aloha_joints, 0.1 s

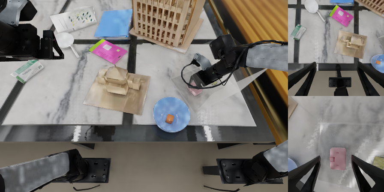R joints 16 104 67 -36 -13 -13, 363 -168 54, 22 30 -93, 53 -83 -14, 76. L joints 14 77 98 -85 6 10, 270 357 306, 45 -1 -89, 3 -100 2, 98. Camera 2 77 556, 50 0 -87, 0 -100 0
[0.243, 1.340, 1.704, -1.478, 0.113, 0.179, 1.00, 0.271, 1.814, 1.175, -0.626, -0.230, -0.234, 0.77]

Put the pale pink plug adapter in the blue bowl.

[0.243, 1.340, 1.704, -1.478, 0.113, 0.179, 1.00, 0.274, 1.832, 1.154, -0.600, -0.216, -0.200, 0.77]
